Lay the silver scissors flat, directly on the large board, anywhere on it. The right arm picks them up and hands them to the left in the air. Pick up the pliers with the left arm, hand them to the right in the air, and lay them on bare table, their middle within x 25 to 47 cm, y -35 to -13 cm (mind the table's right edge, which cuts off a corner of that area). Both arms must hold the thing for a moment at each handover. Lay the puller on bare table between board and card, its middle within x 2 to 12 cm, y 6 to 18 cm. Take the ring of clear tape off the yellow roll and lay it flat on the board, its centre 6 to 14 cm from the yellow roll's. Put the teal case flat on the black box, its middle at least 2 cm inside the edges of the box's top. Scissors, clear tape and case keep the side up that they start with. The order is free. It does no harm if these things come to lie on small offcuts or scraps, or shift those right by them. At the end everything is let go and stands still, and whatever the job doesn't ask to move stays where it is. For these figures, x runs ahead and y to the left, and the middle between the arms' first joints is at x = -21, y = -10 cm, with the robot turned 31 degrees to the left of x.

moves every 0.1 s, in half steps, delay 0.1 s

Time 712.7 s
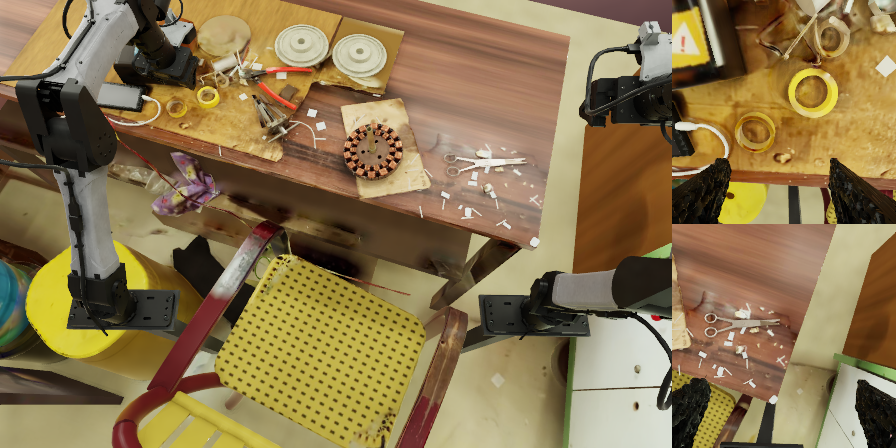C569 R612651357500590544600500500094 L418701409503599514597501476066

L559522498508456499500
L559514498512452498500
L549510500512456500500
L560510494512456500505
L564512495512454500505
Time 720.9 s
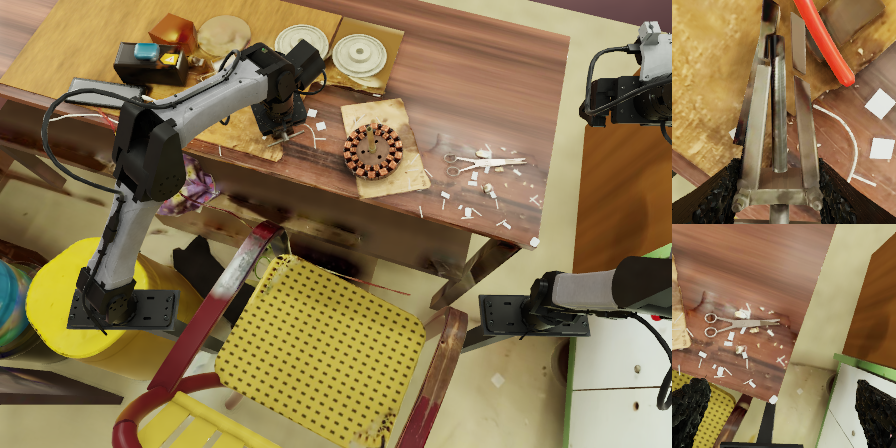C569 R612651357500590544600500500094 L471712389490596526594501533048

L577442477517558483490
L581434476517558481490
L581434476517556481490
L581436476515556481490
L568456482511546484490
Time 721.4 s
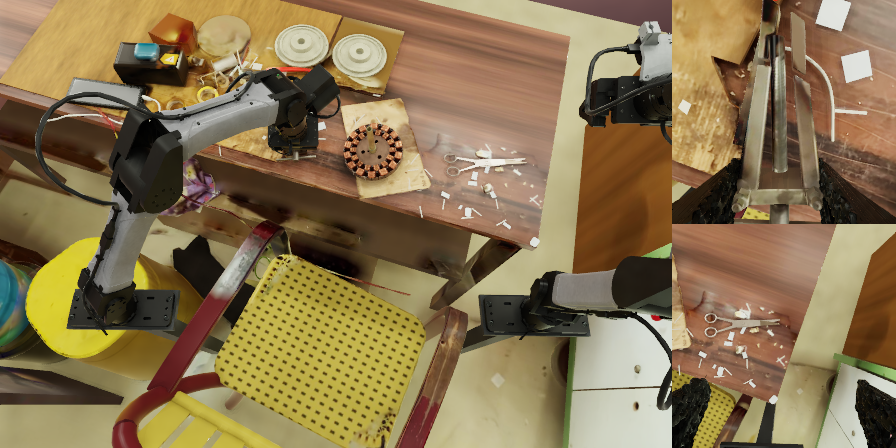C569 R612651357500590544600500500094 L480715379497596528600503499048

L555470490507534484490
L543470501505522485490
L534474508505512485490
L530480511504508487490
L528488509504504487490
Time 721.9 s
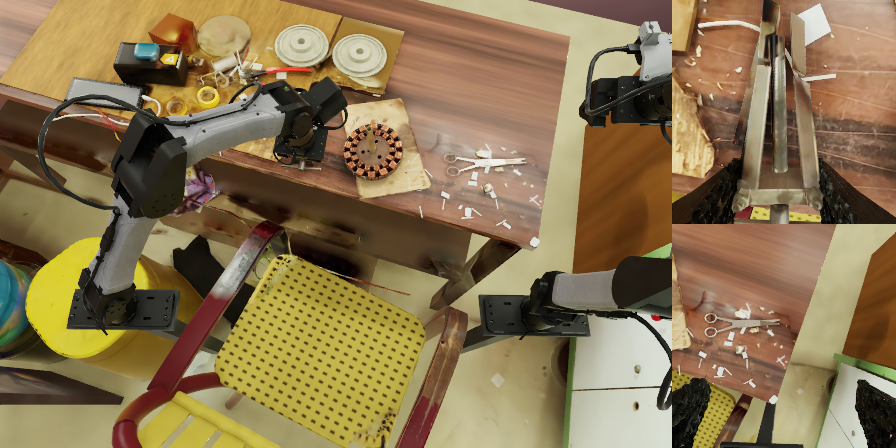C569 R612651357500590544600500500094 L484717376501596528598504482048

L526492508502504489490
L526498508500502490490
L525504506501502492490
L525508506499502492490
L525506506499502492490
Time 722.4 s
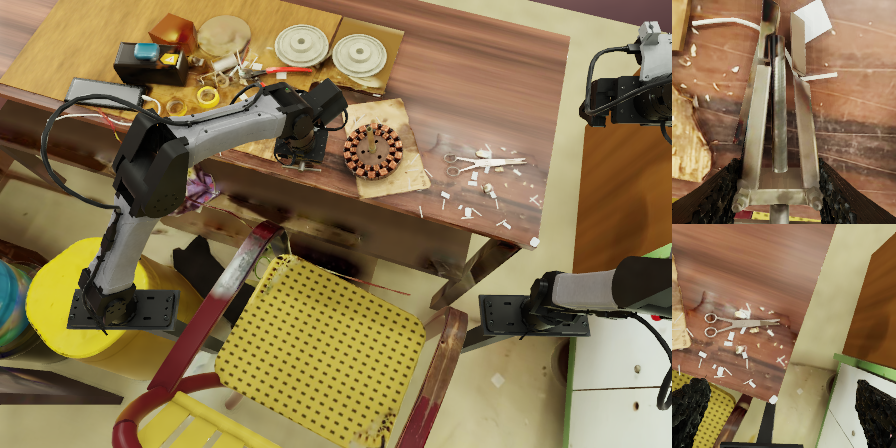C569 R612651357500590544600500500094 L484719376500596527598505481048

L526498508500502490490
L526494508500502490490
L526494508500502490490
L526494508500502490490
L526494508500502490490
L526494508500502490490
L526494508500502490490
L521494506501502492490
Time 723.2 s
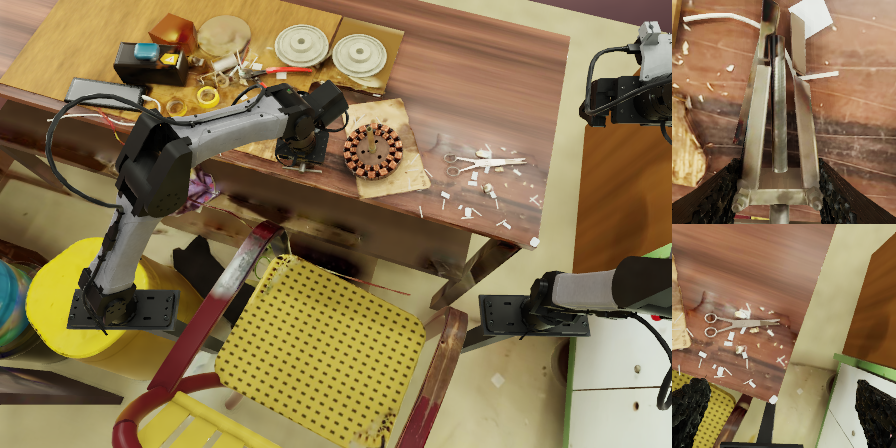C569 R612651357500590544600500500094 L484720376501597526598504481048

L515494505501502494490
L509494505
L507494503
L502494502
L502494502
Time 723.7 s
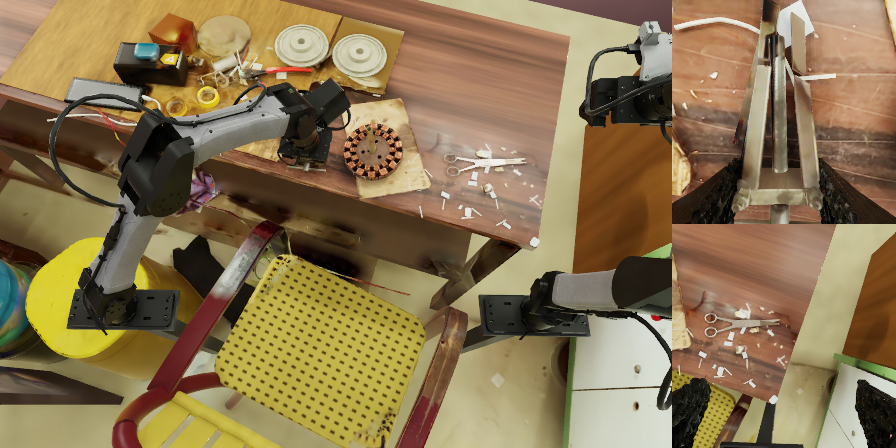C569 R612651357500590544600500500094 L487720376504597526598502480048

L500494502
L500494502
L500494502
L500494502
L500496502
L498496502
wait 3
L498498500502500500521
L498498500502500500521
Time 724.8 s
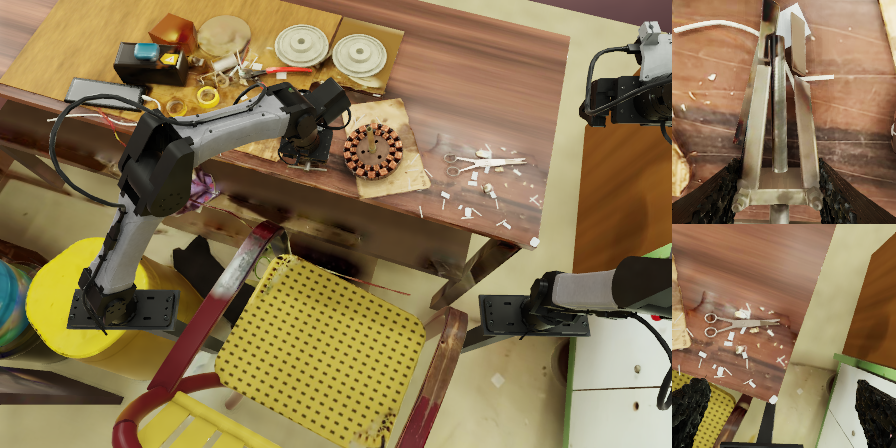C569 R612651357500590544600500500094 L487720376504596526598501480048

L498498500502500500519
L496498499
L493500497
L493500497
L493500497
L493500497
L493500497
L493500497
L495498497
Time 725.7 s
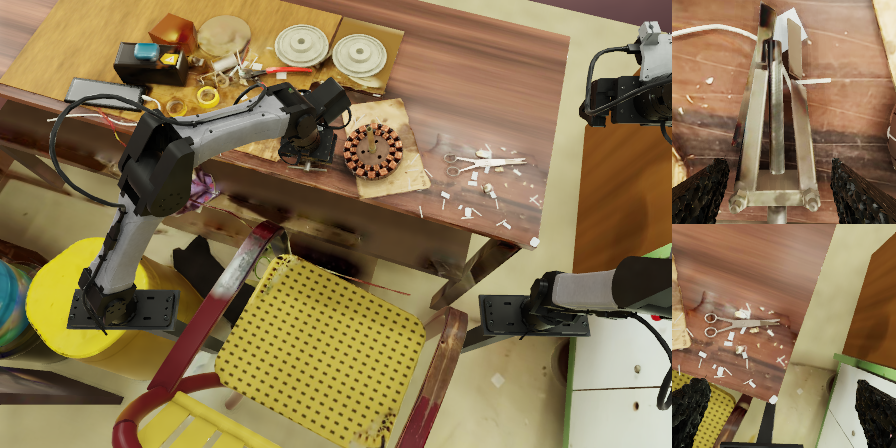C569 R612651357500590544600500500094 L487720377505596527598501480068

L498496498
L498494500
L498496500
hold
hold
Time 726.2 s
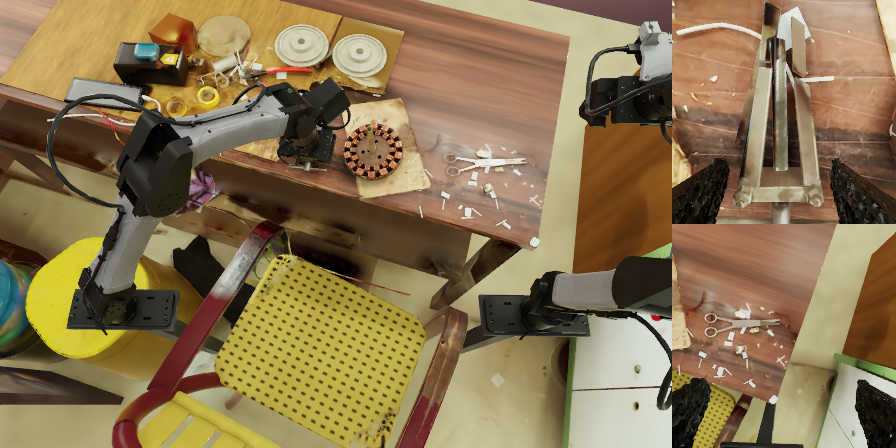C569 R612651357500590544600500500094 L487719377505596527598501480068

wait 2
R496510503500492500500 L502482500502500498500
R493522507502484500500 L504460501505500493500
R486536513502472500494 L507432505510500488500
R481540520506464501494 L507410505513500483500
R479530522513460502500 L509410507513500483500
R476534526516454501495 L512426512514510487500
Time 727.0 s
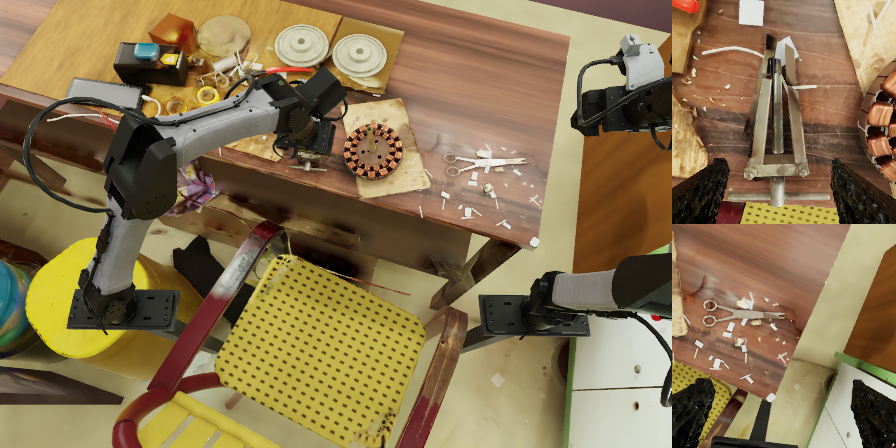C569 R610659358495592540599500511089 L488709377511594532598496480068

R473538529518448501495 L513444518515522491500
R469544532518442501494 L517462526517534495500
R470546536519438503500 L520468531519544495500
R470548538521438503493 L524472532521550494505
R470554538519436503495 L525474538521554494505
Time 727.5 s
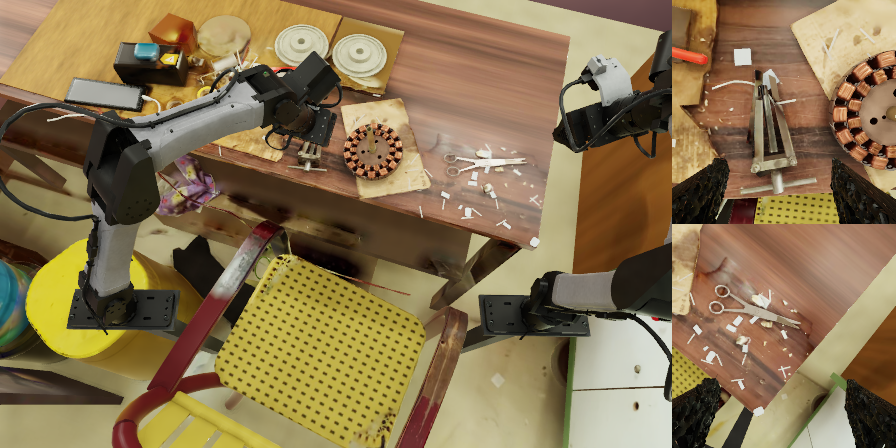C569 R606670360483590540592500539080 L489699379519590539593496464069

R468562540515436504493 L529474538521556492500
R468562540515436505500 L533472537521558490500
R468562536515436505494 L536470534521560490500
R467562532515436505500 L536466534521560490500
R465564530513436506493 L538464532521560490505
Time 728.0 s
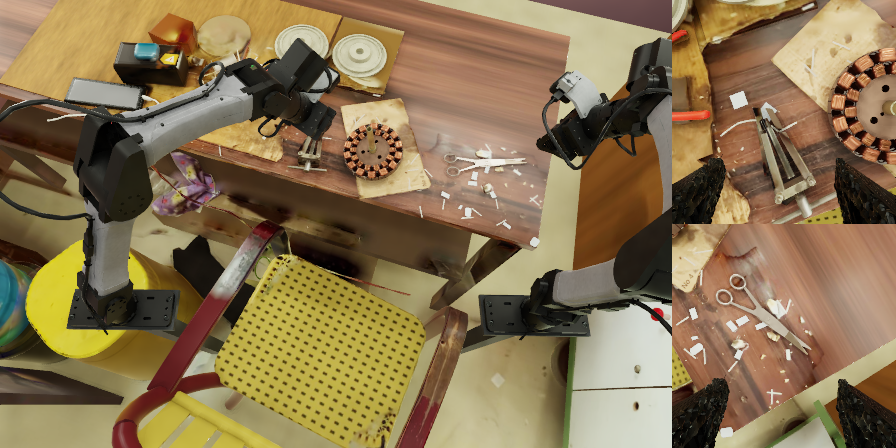C569 R602683366469589534573499569070 L491697386530586541578503437072

R465564530513436506495 L538464532522562488505
R462566527514436508493 L540460534522562488500
R459566523512436508500 L543458535524562486500
R457566522512434508493 L547454537524562486500
R457566520510434508500 L549460538524564486500
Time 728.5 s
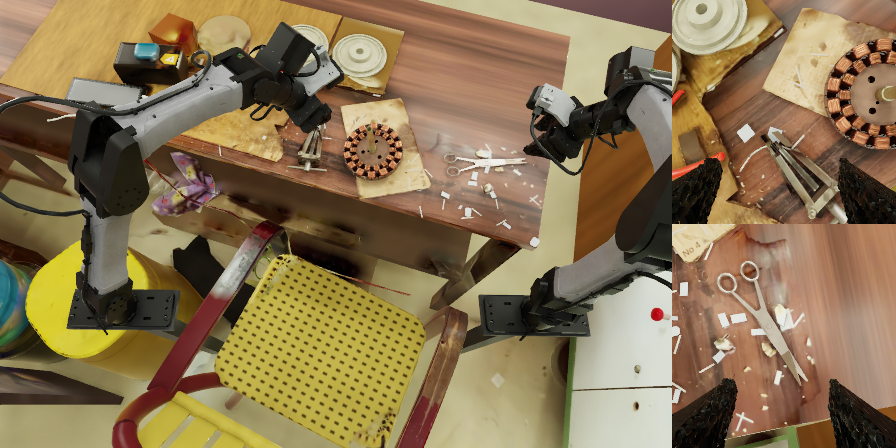C569 R599696371458588524545497589059 L492692390543582538553511416077

R466542514510452508500 L544476529516548487500
R469530518512456508500 L539498524511546492505
R469522522514460510500 L536514520507542495505
R467526522510460510500 L536516520505542495500
R472520513506470509500 L526518512501532496500
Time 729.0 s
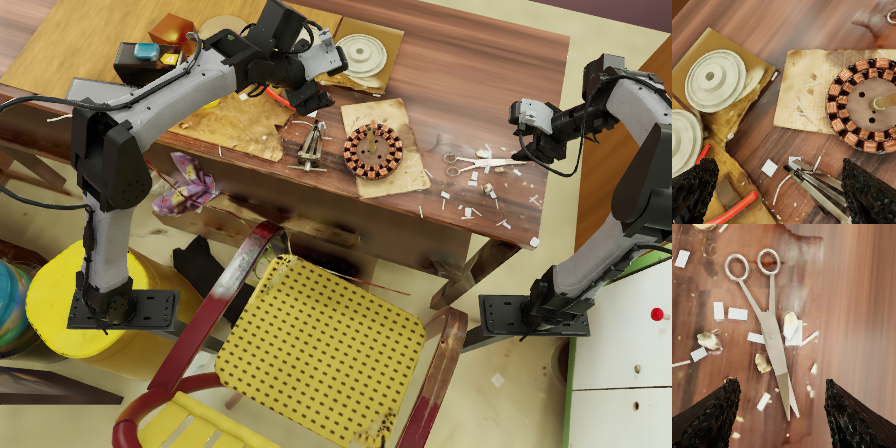C569 R596706373453587514519494598056 L496684396556575536530522407081

R473514511506472509492 L521520506499528496500
R475510510506476509492 L519522503495526497500
R475512510504476510495 L519522505495526497500
R474516504502478510500 L517524507495524497500
R476514504502480510500 L515528505494522499500
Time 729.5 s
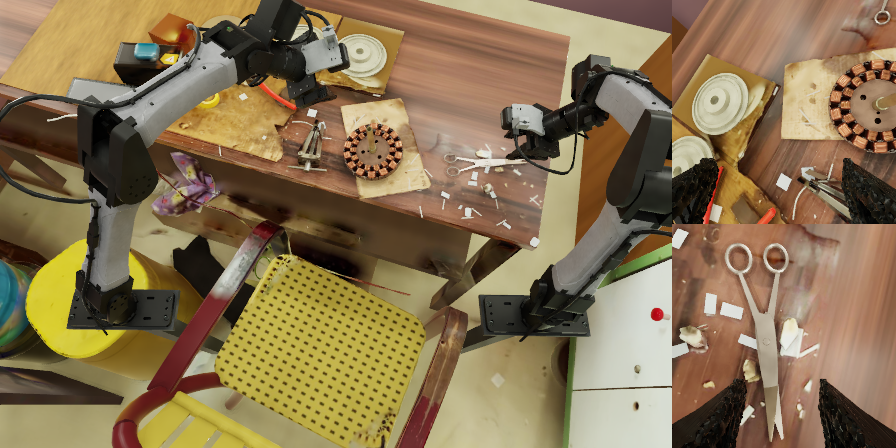C569 R594711376451587510505492600048 L498682398561572533518528406081

R476512504502480510500 L515530504494522499500
R477512506502480510500 L517528503493522497500
R476508504500484510500 L514530500491518497500
R478504500498490511500 L512530500489514498500
R479498497498492511500 L512532500487510498500
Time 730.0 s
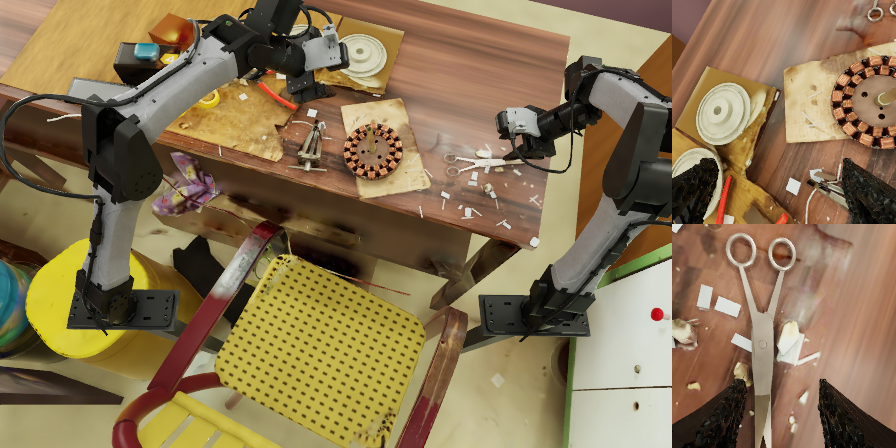C569 R593714377451587506496490599048 L499681399563572530510531405081

R481496497498494511500 L512532498487508496500
R481496497498496511500 L512534498487508496500
R481498497496496511500 L510536498487508496500
R483498495496496511500 L508530501489506498500
R486500492495498507500 L506518499491504497500
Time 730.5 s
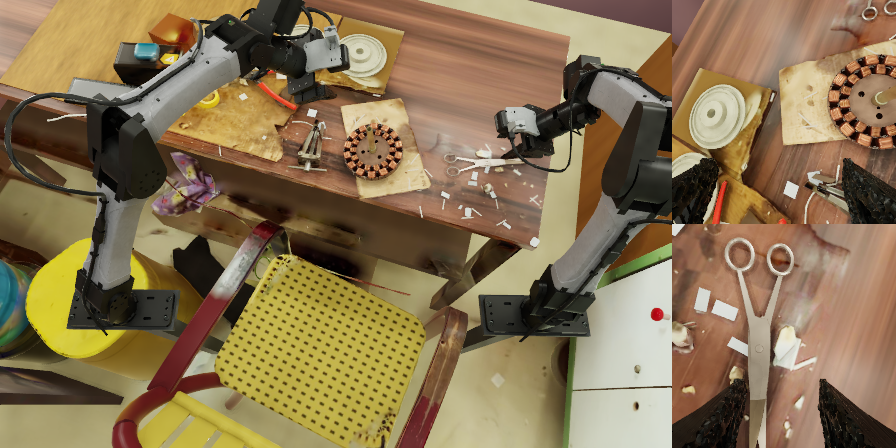C569 R592714378449586507494489599048 L500684399563573527508528404081

R492498489495498505500 L506500497
R496498489 L506490497
R498500490 L502492498
R501500494
hold
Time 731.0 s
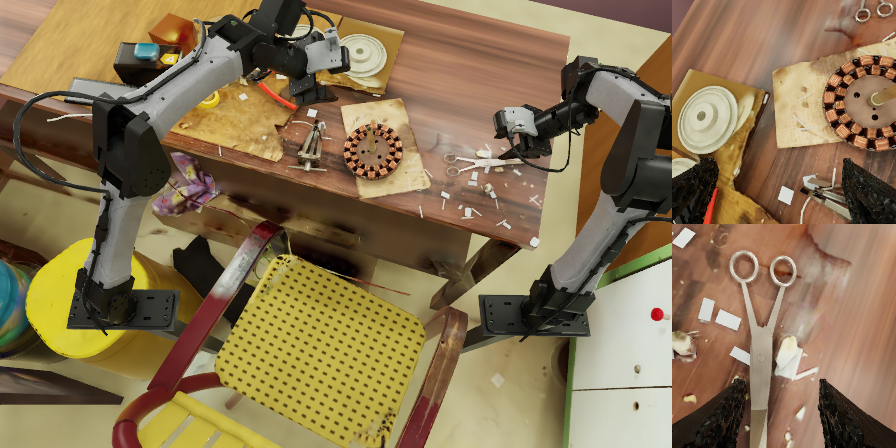C569 R591713377446584505493490599048 L500685399565572523506526404081

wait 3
R500504498
R499508496
R499512494498500500500
R496518490496500501500
R496520489
R496524487494500501500
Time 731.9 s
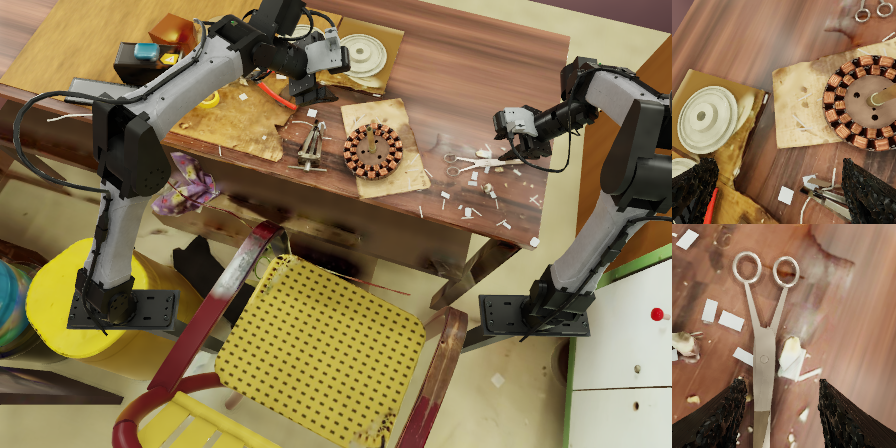C569 R590714376446584503493491599048 L500685399565572523506525403081

R495526485494500501500
R496528487492500501500
R496528487492500501500 L500496502
R496528487492500501500 L500496502
R496524487494500501500 L500494502
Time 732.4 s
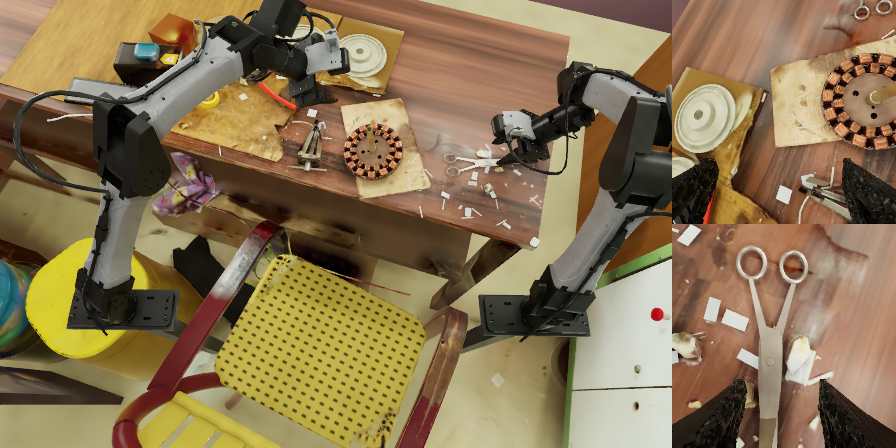C569 R590717375445584500493495600048 L500686399565573523506525403081

R496524487494500501500 L500494502
R496526487494500501500 L500496502
R496528487492500501500 L500496502
R495530485492498501500 L500496502
R495528485492500501500 L500496502
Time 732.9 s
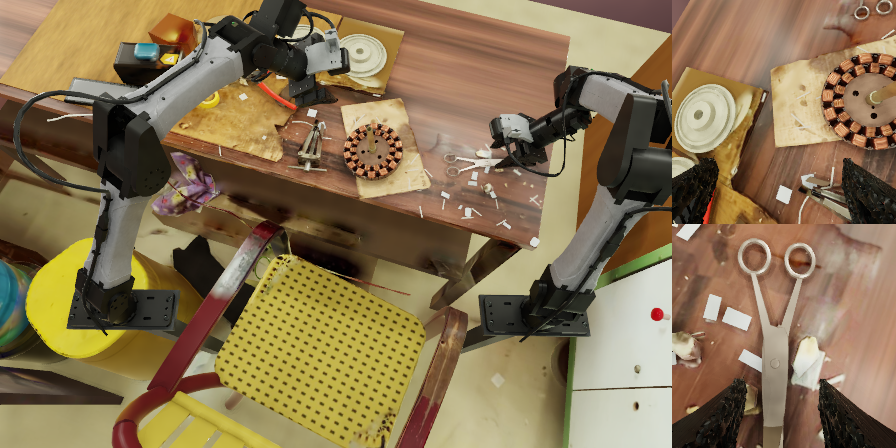C569 R590720374445583497493499600048 L500686399565573523506525403081

R496524487494500501500 L500496502
R496524487494500501500 L500496502
R495528485492500501500 L498496502
R495530485492500501500 L500496502
R500500500500500500500 L500496502
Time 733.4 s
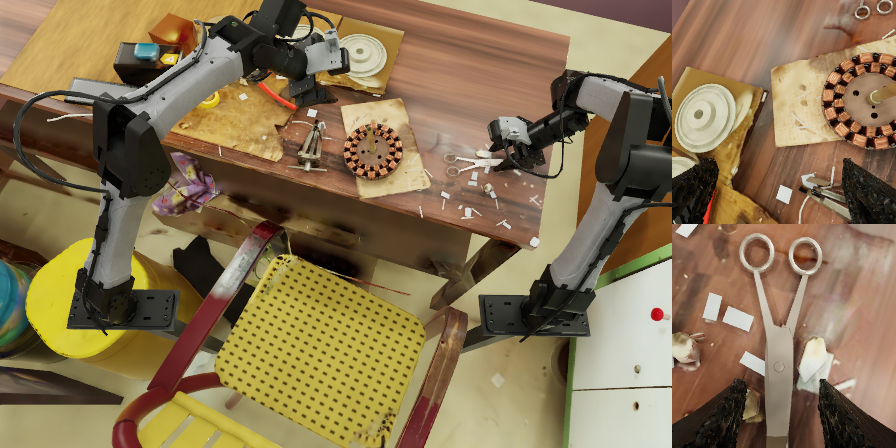C569 R590722373444582495493501600048 L500686399565573523506525403081

R500500500500500500500 L500496500
L500496502
L500496502
L500496500
R502500500500500498460 L500496500
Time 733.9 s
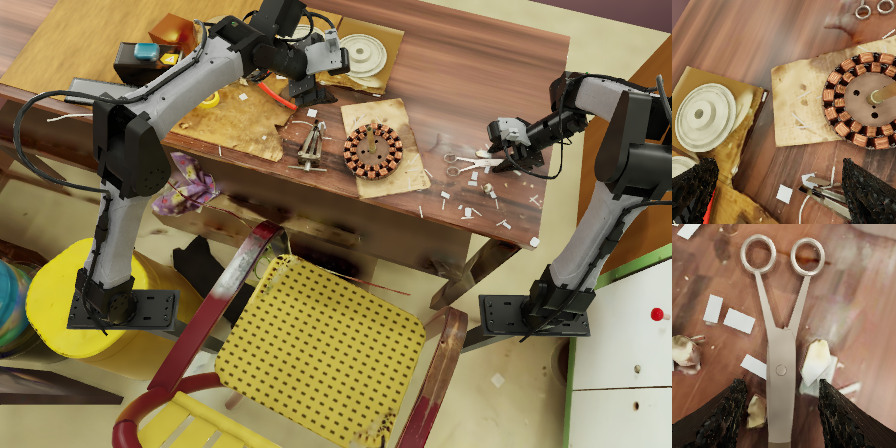C569 R589722373443582494493502600048 L500686399564573523506525403081

R502500500500500498460 L500496500
R502500500500500498471 L500496500
R502502500502500498480 L502496500
R502504500500500498483
R502504500500500498484 L500496500
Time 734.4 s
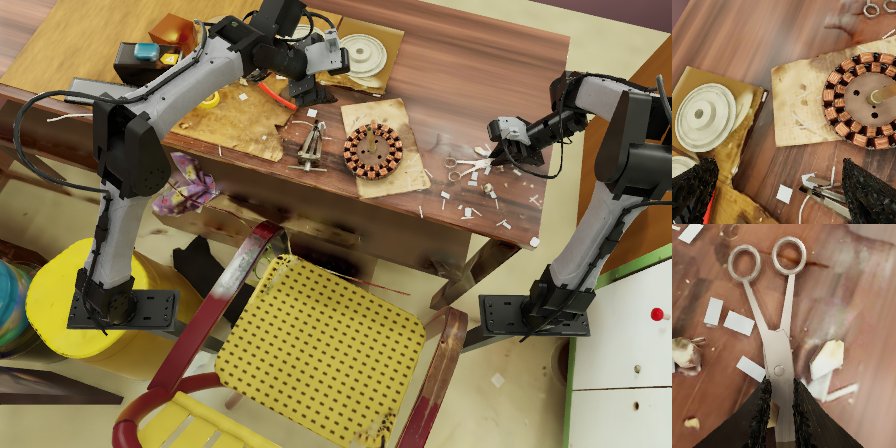C569 R589722373442582494493502600017 L500686399564573523506525403081

R504504499500500498484 L500496502
R504504499 L500496502
R502504500 L502496500
R502504498
R502504500
R502504500 L500496502
R502504500
R502502500 L500496502
R502504500
R502504498
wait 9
R500490502506500499490
R503478506510500498490
R504448513519500495490
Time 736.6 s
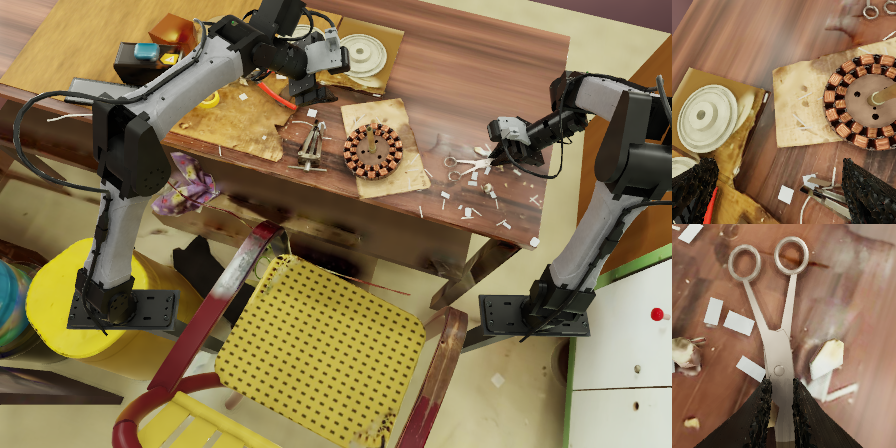C569 R589722373442582495493502600017 L500686399565573523506525404081

R506420521529500493490
R504422524528500495490
R498434523522500500490
R493456516513500504490
R492468514509500507490
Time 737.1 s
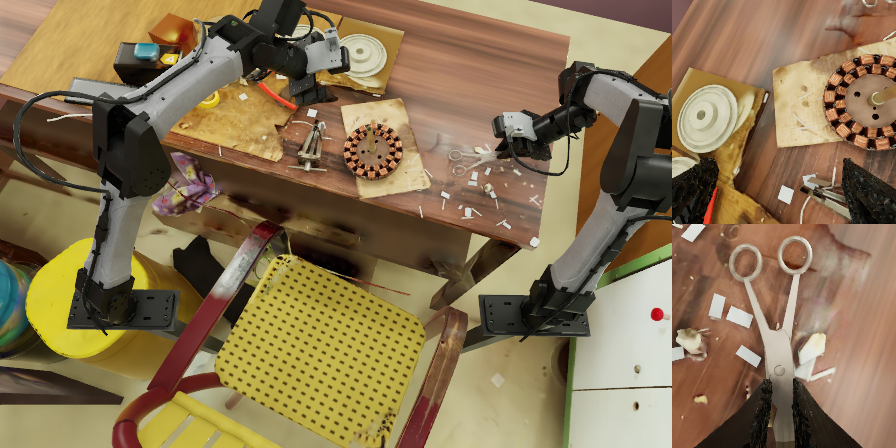C569 R591716374447585501492494600016 L500686399565573523506525404081

R492466514509500507490
R490466514509500507490
R490466514509500507490
R490468514509500507490
R492472512507500507490
R490482504505500507490
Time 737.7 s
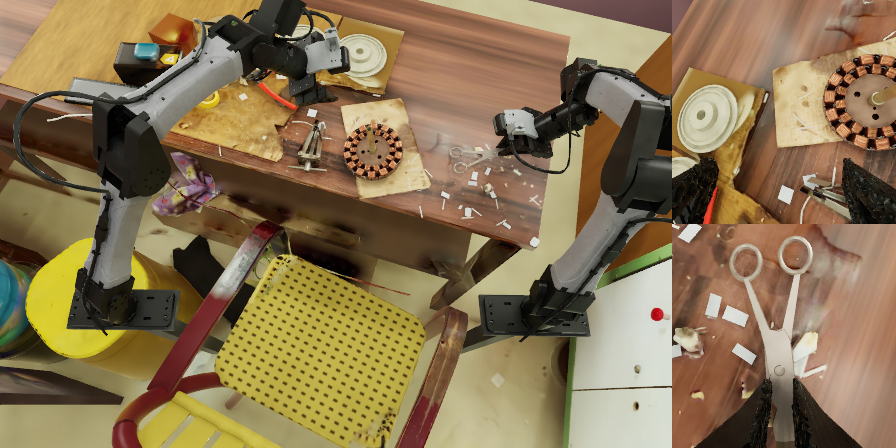C569 R591714376448585504492491599016 L500686399565573523506525404081

R491492497
R495498495
R497502494
R499504494
R501504494
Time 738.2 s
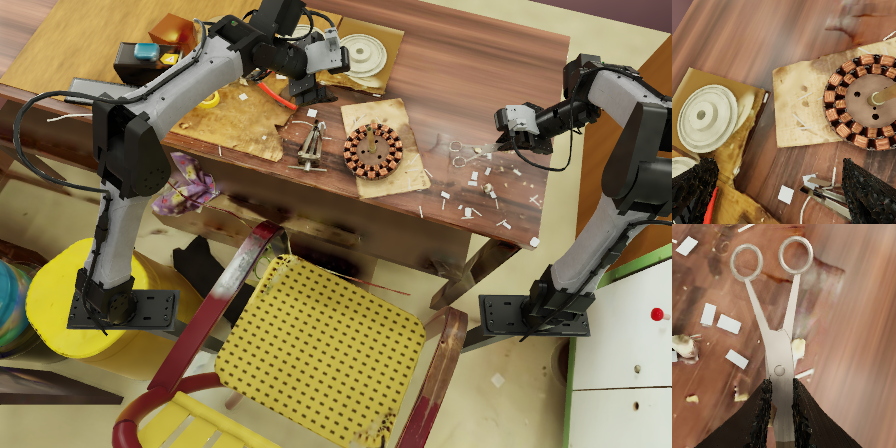C569 R590711377445583506493488599016 L500686399565573523506525404081

R501504494
R501504494
R501504494
R501504494
R501504496
R501504496
R501504496
R501504496
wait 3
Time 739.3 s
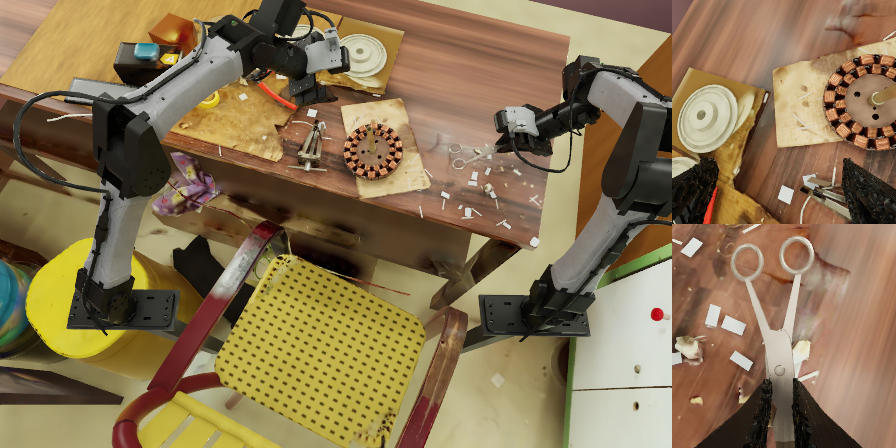C569 R590712376445583505493489599016 L500686399565573524506525404081

hold
R504514499494500499490
R505526495490500500490
R507536493486500500490
R509546494484500501490
R509550494482500501490
R510544496484500501490
R512536500488502500490
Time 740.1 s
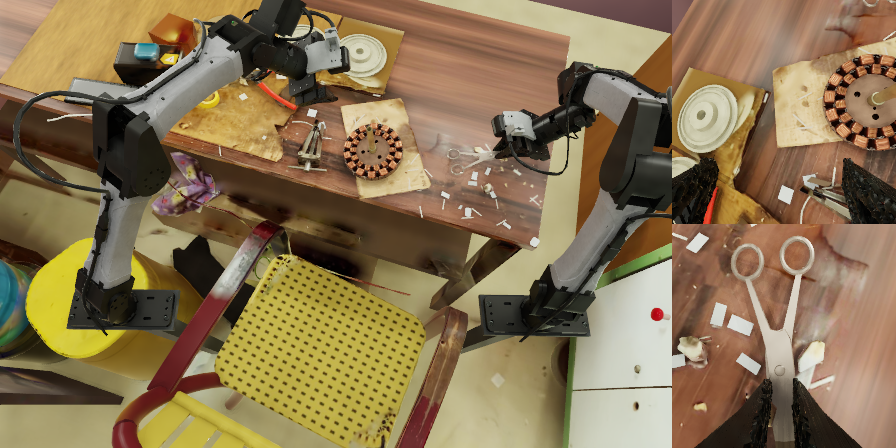C569 R590716374444583500492495600016 L500686399565573524506525404081

R513530502490502500490
R515530504490502500490
R515532504490500500490
R513528504490500500490
R511522504492500499490
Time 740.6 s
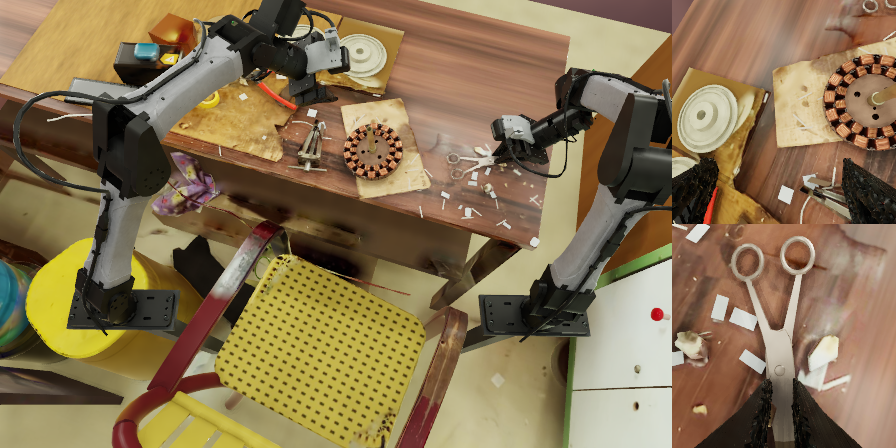C569 R590720373443582496492499600016 L500686399565573524506525404081

R509516505
R509514505
R509516505
R507514503
R506510499
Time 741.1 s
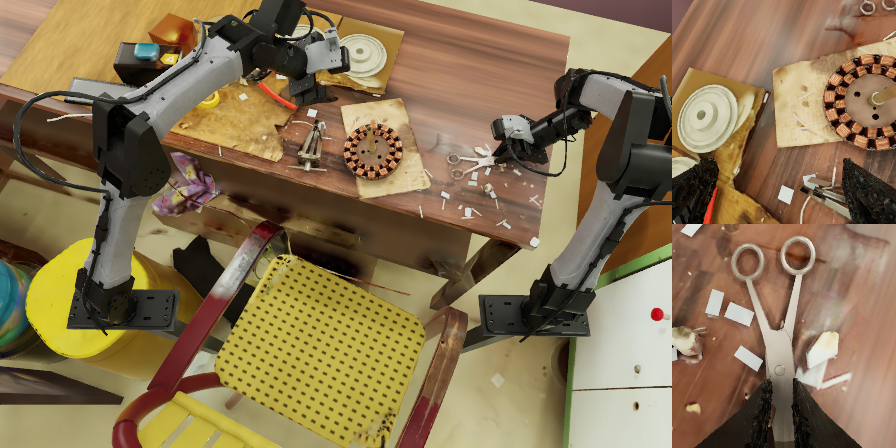C569 R591721374443582495492501600016 L500686399565573524506525404081

R504504499
R504504499
R504504499
R504504499
R504504499
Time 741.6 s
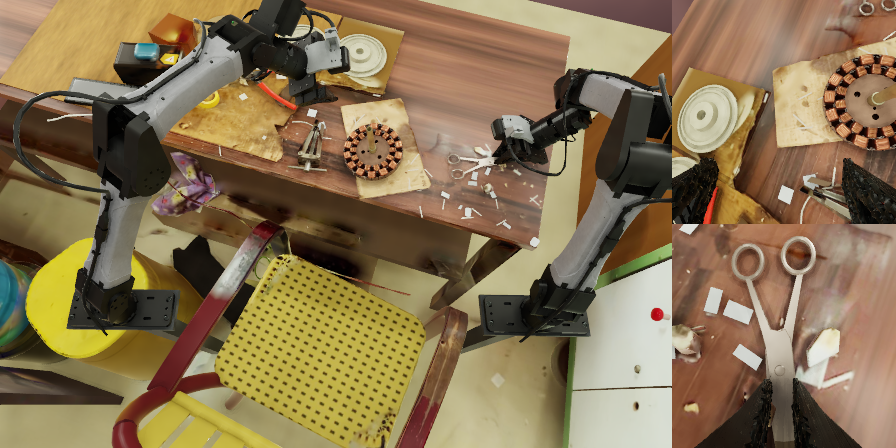C569 R591721374443582494492502600016 L500686399565573524506525404081

R502504500
R504504499
R504504499
R502504500
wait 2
R502502500502500498516
R502502500502500498516
R502502500502500498514
hold
R496498501
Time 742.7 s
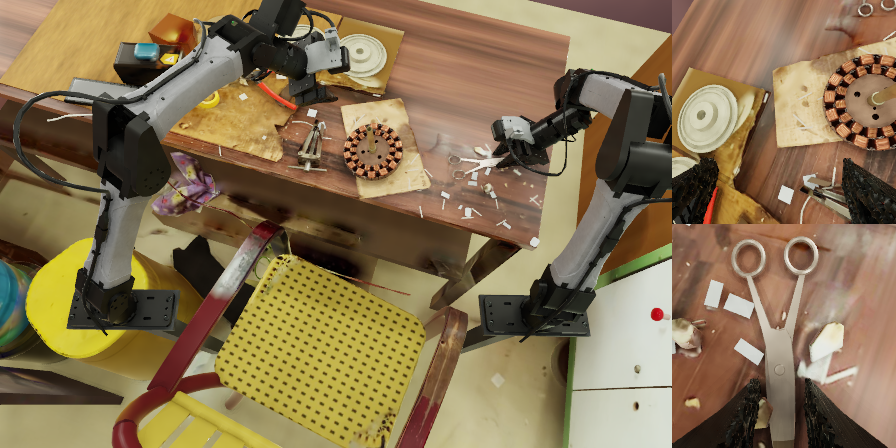C569 R592722374444583493492503600031 L500686399565573524506525404081

R496498501
R496498501
R496498503
R496498503
R496498503
R496498503
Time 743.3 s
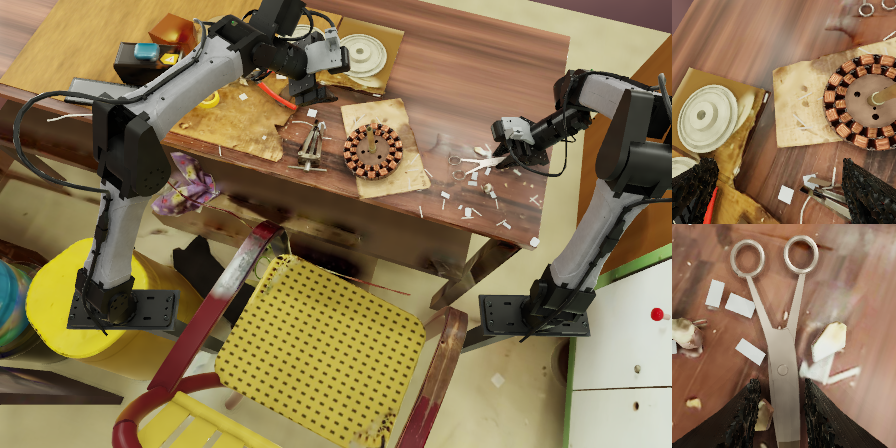C569 R592722373444583493492503600031 L500686399565573524506525404081

R496498503
R496498503
R496498503
R496494503502494502500
R496492501504488501500
R492496499504484499500
R490500500504482499500
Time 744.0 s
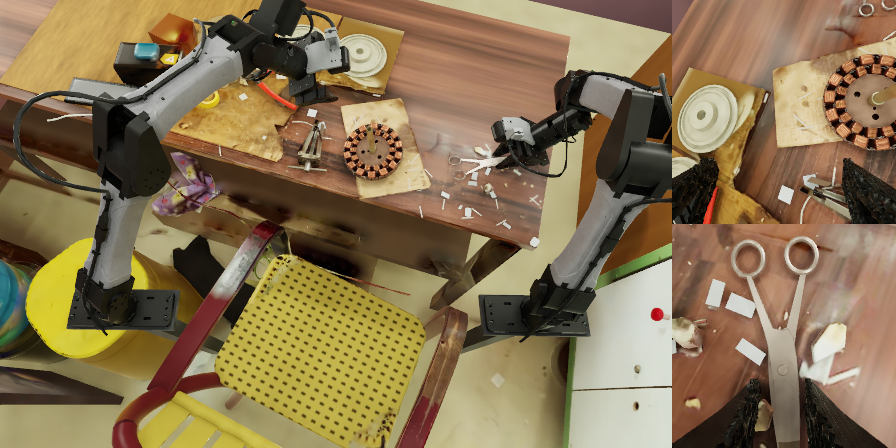C569 R592722373444582493491502600031 L500686399565573524506525404081

R492500499502486500500
R494500499500490500500
R494500501498492498500
R494500501498492498500
R494500501496494499500
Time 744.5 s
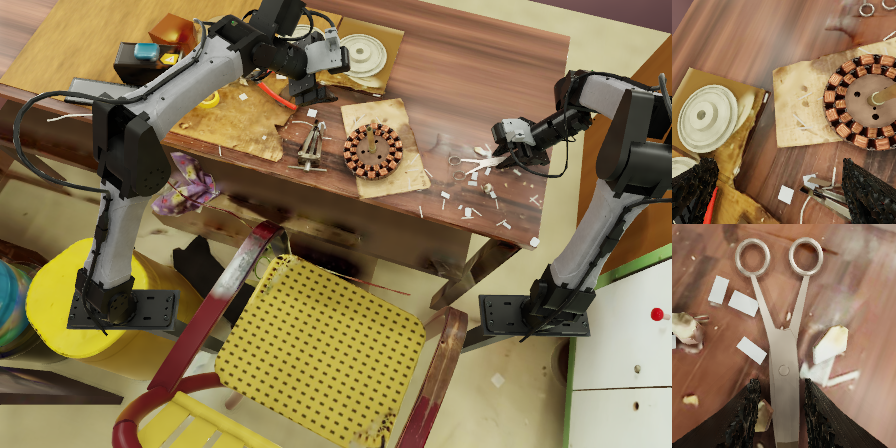C569 R592722373444582493487499599031 L500686399565573524506525404081

R494500501496494499500
R496500499496496499500
R497500494
R499500492
R499500494
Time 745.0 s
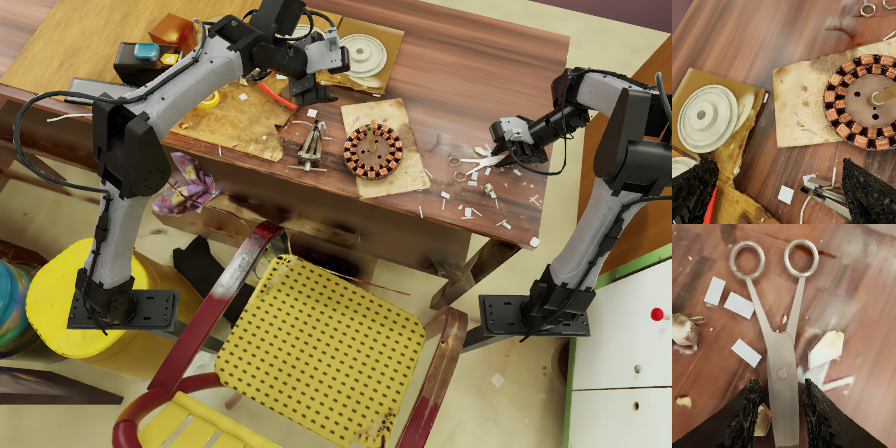C569 R591722374444583492485499599031 L500686399565573524506525404081

R499500496
hold
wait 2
R498496500500498500500
R496492501
R490494502
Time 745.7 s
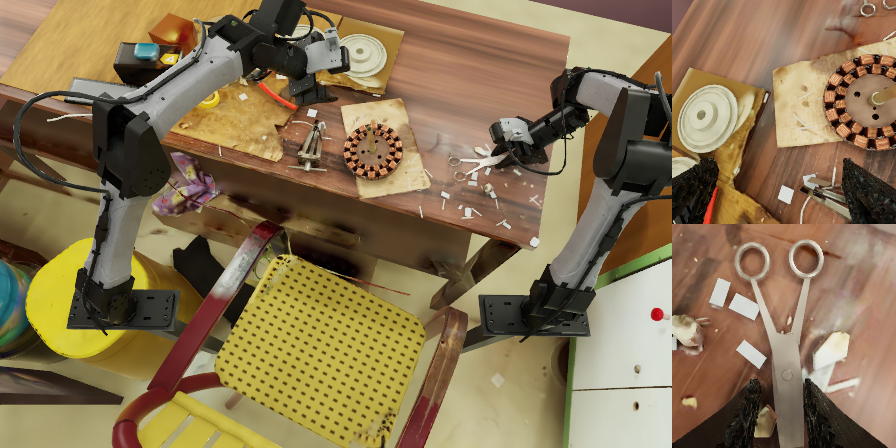C569 R591722374445583490484501599031 L500686399565573524506525404081

R486500502500498502500
R489500504
R494500503
R499498504
R499498504
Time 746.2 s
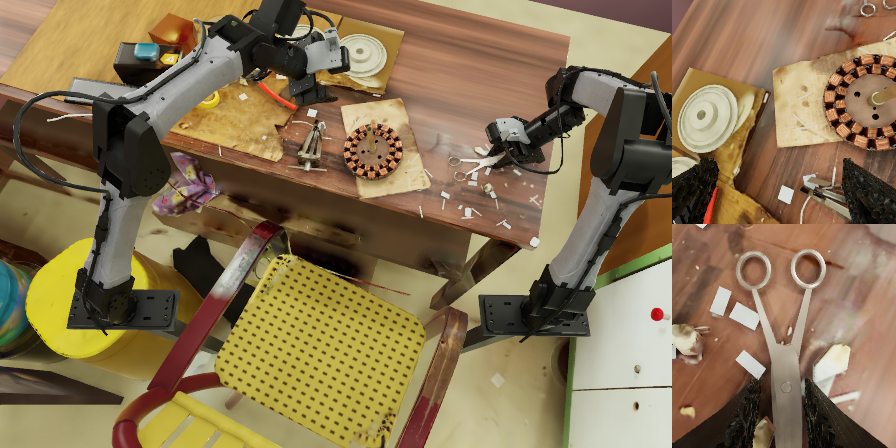C569 R589722373445583489482502598031 L500686399565573524506525404081

R499498504
R499498504
R499498504
R499498504
R499498504
R499498504
R499498504
R499498504
R499498504
R499498504
R499498504
R499498504
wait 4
R500500500502500498469
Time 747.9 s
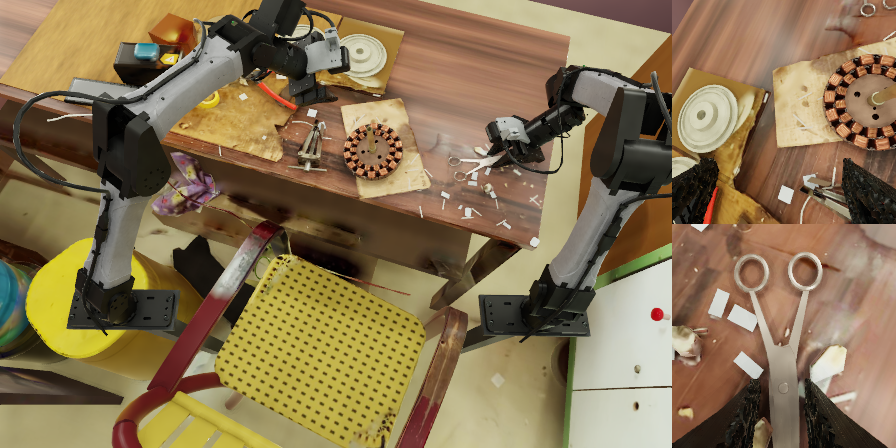C569 R589722374444582489482501598031 L500686399565573524506525404081

R500500500502500498469
R502502500502500498484
R502502500502500498484
R502502500502498498484
hold
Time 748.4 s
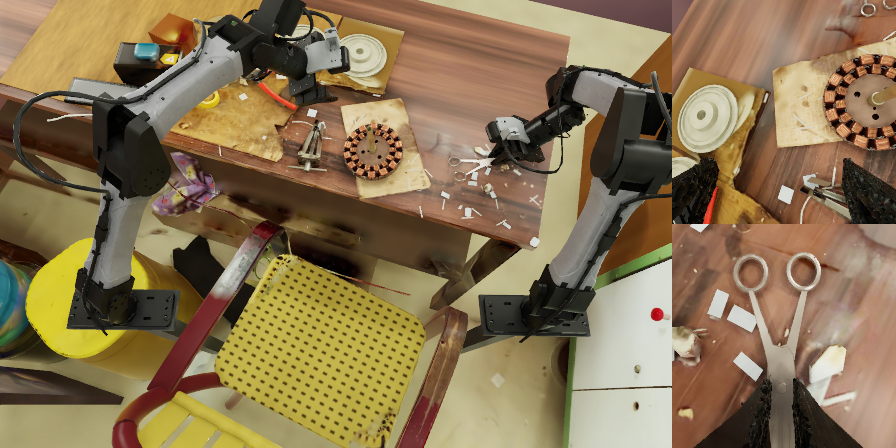C569 R589722374444582489483501599017 L500686399565573524506525404081

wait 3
R503480504508500499490 L500500500501502496500
R503460508516500497490 L500500500501502492500
R502432514526500496490 L500500502502504486500
R503406518532500495490 L501494504504506477500
R505396517534500494490 L503476508507508470500
R491402520530500495490 L508462509509506472500
R478410524528502495490 L514454510512506476500
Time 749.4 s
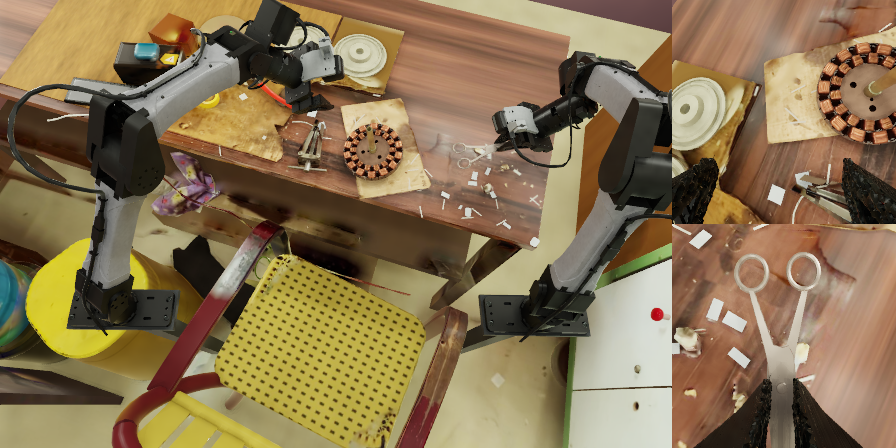C569 R589710377446584503483486597016 L498691399568571520506522403081

R477432522520502497490 L515458505509504482500
R459444533514504498490 L512466500508504486500
R445454546510506500490 L510474498504502489500
R440460551510508500490 L508474499504502489500
R434468554506510501490 L506478499505502491500
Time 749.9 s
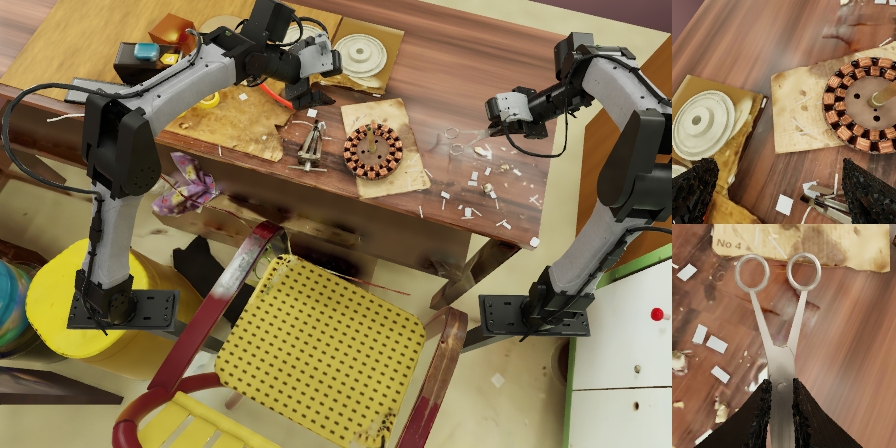C569 R581701381447584509482478596016 L499688400572566521506525403081

R435478556502512502490 L504484499503502493500
R435484560500514502490 L502494502
R431492561498514502490
R429494559498514502490 L498506500
R433492560500514502490 L496508501
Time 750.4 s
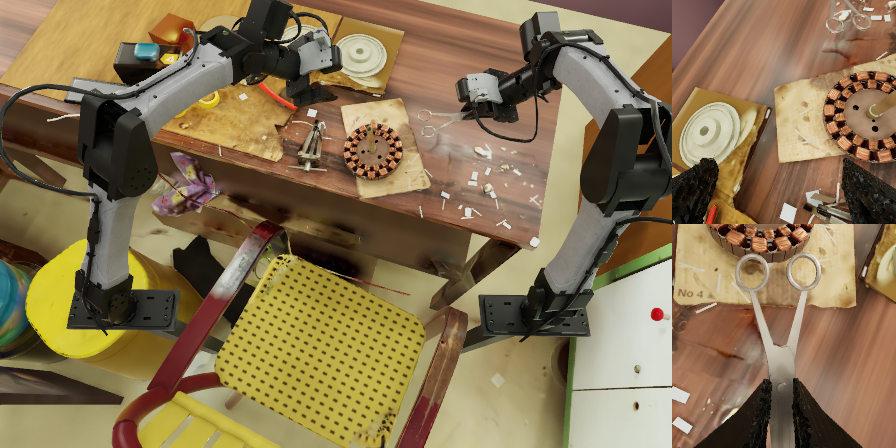C569 R567698388446583511486478597016 L500685399575562522506526404081

R429490559500514502490 L496508501
R427490559500514502490 L498506500
R429492557500514502490 L498504500
R426494551500512502490
R423494546500514502490
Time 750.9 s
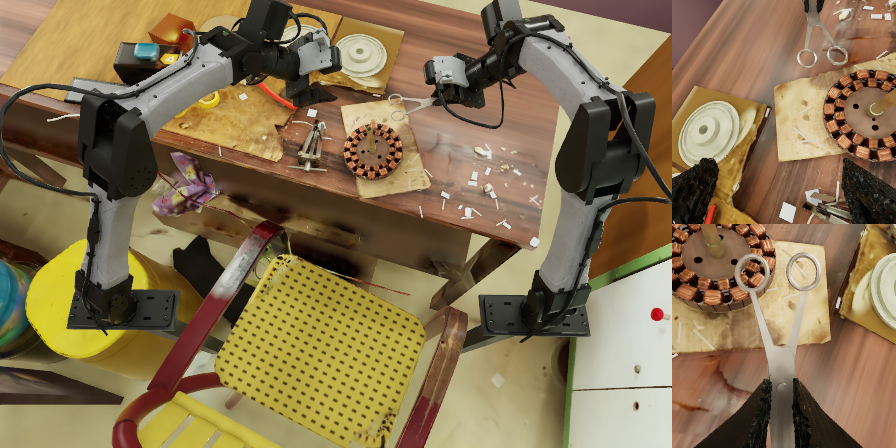C569 R551697396445583511490480598016 L500685400575563522506526404081

R426494541502512502490
R423496534502512502490
R422496532503512504490
R424496531505512503490
R446496530505512503490
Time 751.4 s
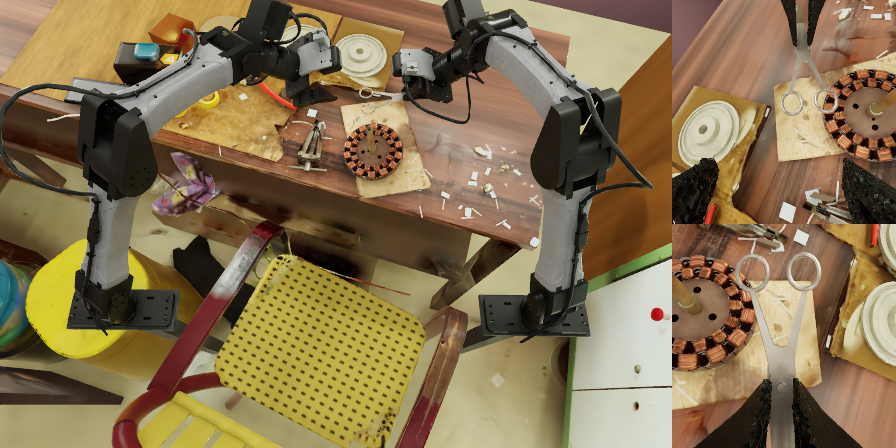C569 R536697399444582511494483598016 L500685399575563522506526404081

R456494528506510501490
R462494527506510501490
R462494527508508501490
R461496521509506503490
R465496522509506503490
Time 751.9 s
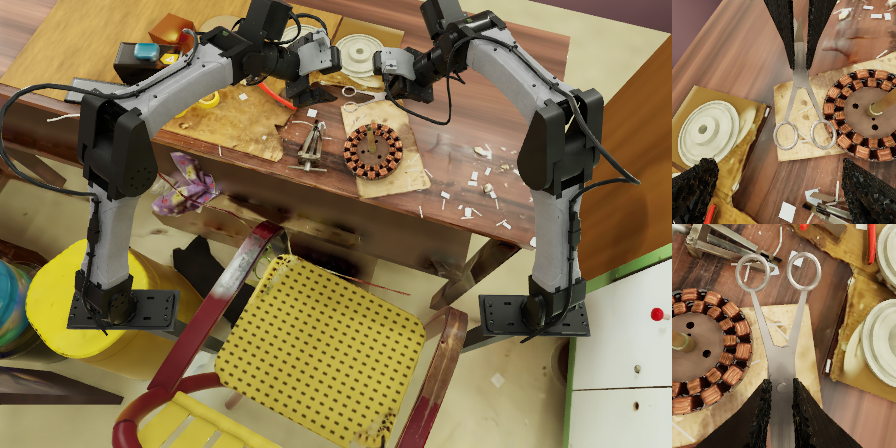C569 R527697399444582512497484599016 L500685399575563522506526404081

R470496526509506503490
R474496527509506503490
R474496527509506503490
R474494525509506503490
R474492527511504502490
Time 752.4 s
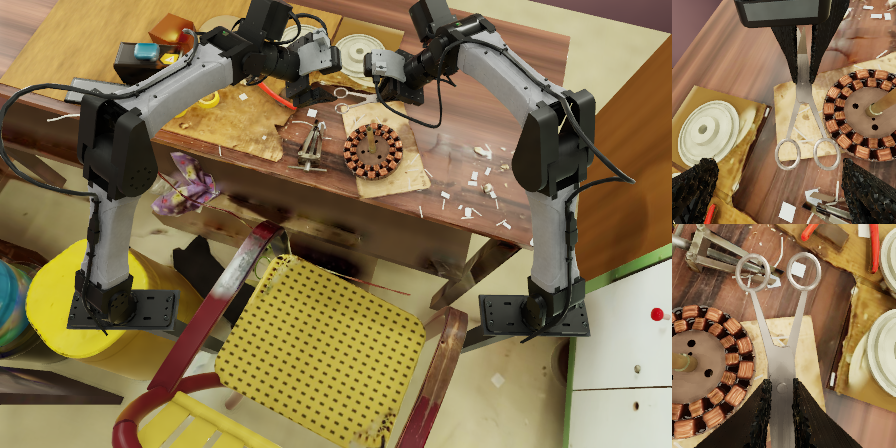C569 R523697398444582512499485599016 L500685399575563522506526404081

R480492528511504502490
R484492527510504500490
R489494528510504500490
R490494526510502500490
R490496524508502501490
